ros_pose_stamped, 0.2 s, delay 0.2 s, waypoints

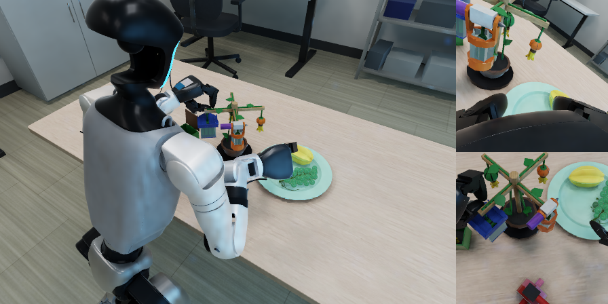R 299 -120 151, 66 62 -42, 75 -56 36, 50, tips -36 53 135, -38 111 127, -59 42 53. L 309 125 183, 42 -48 -77, 69 -39 61, 0, tips 22 82 114, 22 89 116, 54 44 49. Camera -220 -413 694, 55 48 -68, 66 -75 0
right_pose: {position: {x: 0.2989, y: -0.1197, z: 0.1510}, orientation: {x: -0.706, y: -0.459, z: -0.531, w: 0.093}}
right_gripper: {position: 0.0504}
right_thumb: {thumb_x: -0.0362, thumb_y: 0.0531, thumb_z: 0.1345}
right_index: {index_x: -0.0383, index_y: 0.1112, index_z: 0.1271}
right_middle: {middle_x: -0.0591, middle_y: 0.0421, middle_z: 0.0530}
left_pose: {position: {x: 0.3091, y: 0.1255, z: 0.1833}, orientation: {x: 0.830, y: 0.444, z: 0.075, w: 0.330}}
left_gripper: {position: 0.0000}
left_thumb: {thumb_x: 0.0217, thumb_y: 0.0820, thumb_z: 0.1139}
left_index: {index_x: 0.0216, index_y: 0.0890, index_z: 0.1165}
left_middle: {middle_x: 0.0544, middle_y: 0.0442, middle_z: 0.0486}

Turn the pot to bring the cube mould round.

right_pose: {position: {x: 0.2992, y: -0.1199, z: 0.1509}, orientation: {x: -0.706, y: -0.459, z: -0.531, w: 0.095}}
right_gripper: {position: 0.0560}
right_thumb: {thumb_x: -0.0359, thumb_y: 0.0545, thumb_z: 0.1345}
right_index: {index_x: -0.0380, index_y: 0.1102, index_z: 0.1271}
left_pose: {position: {x: 0.2970, y: 0.1149, z: 0.1793}, orientation: {x: 0.836, y: 0.436, z: 0.068, w: 0.326}}
left_thumb: {thumb_x: 0.0217, thumb_y: 0.0821, thumb_z: 0.1139}
